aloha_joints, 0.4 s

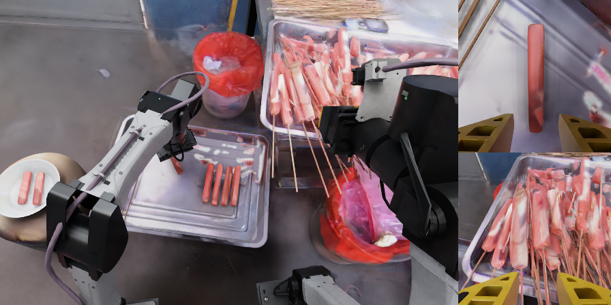R joints 0 65 109 -76 3 2, 247 -238 636, 86 -5 -52, -6 -100 0, 27. L joints -28 114 103 -70 -11 -47, 383 61 326, 23 10 -97, 34 -94 -1, 32. Camera -3 4 996, 47 -12 -87, -14 -99 6
[-0.492, 1.982, 1.789, -1.214, -0.190, -0.823, 0.34, 0.003, 1.128, 1.905, -1.319, 0.058, 0.037, 0.29]

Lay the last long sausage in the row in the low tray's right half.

[-0.475, 2.001, 1.694, -1.096, -0.184, -0.815, 0.34, 0.003, 1.128, 1.905, -1.319, 0.058, 0.037, 0.29]
